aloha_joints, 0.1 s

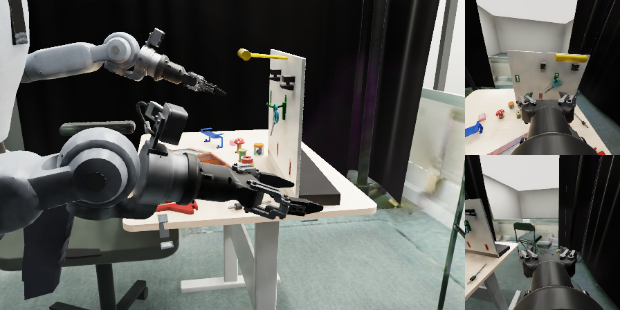R joints -75 77 30 116 13 -26 -7, 540 -206 171, 95 15 -26, 16 -99 -1, 90. L joints 89 -48 -53 -123 -54 33 -3, 497 355 236, 91 -15 -38, -13 -99 10, 90. Camera 350 -734 406, 15 94 -30, 99 -15 0
[1.555, -0.832, -0.925, -2.145, -0.938, 0.580, -0.052, 1.00, -1.316, 1.347, 0.524, 2.032, 0.225, -0.460, -0.125, 1.00]

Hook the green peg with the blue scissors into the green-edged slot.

[1.389, -0.823, -0.712, -2.140, -0.936, 0.580, -0.227, 1.00, -1.316, 1.347, 0.524, 2.032, 0.225, -0.460, -0.125, 1.00]
